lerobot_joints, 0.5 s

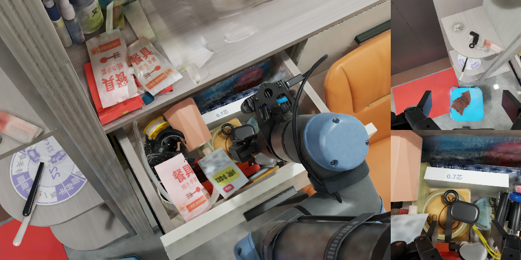R joints -68 -135 -121 14 90 -2, 611 -196 111, 43 18 -89, 39 -92 0, 69. L joints -44 -53 -110 -84 70 40, 373 370 644, 50 3 -86, 3 -100 -2, 88. Camera 304 -33 891, 40 -6 -92, -15 -99 0
{"right_j1.pos": -68.1, "right_j2.pos": -135.2, "right_j3.pos": -121.0, "right_j4.pos": 13.9, "right_j5.pos": 90.5, "right_j6.pos": -1.5, "right_grip.pos": 79, "left_j1.pos": -44.3, "left_j2.pos": -52.7, "left_j3.pos": -110.2, "left_j4.pos": -83.7, "left_j5.pos": 70.3, "left_j6.pos": 39.7, "left_grip.pos": 100}

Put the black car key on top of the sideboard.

{"right_j1.pos": -67.9, "right_j2.pos": -139.5, "right_j3.pos": -117.9, "right_j4.pos": 15.1, "right_j5.pos": 90.4, "right_j6.pos": -1.4, "right_grip.pos": 80, "left_j1.pos": -44.3, "left_j2.pos": -52.7, "left_j3.pos": -110.2, "left_j4.pos": -83.7, "left_j5.pos": 70.3, "left_j6.pos": 39.7, "left_grip.pos": 100}
